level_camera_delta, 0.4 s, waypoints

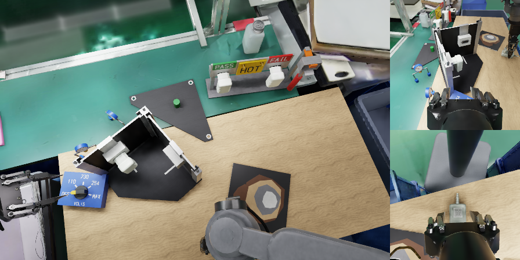R 63 750 -107, 0 98 -19, -100 0 -2, 59. L -317 592 43, 65 70 28, 39 0 -92, 48. Camera 768, 0 96 29, 100 0 0

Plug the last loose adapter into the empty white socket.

R500504499500500500501 L500500500500500500501
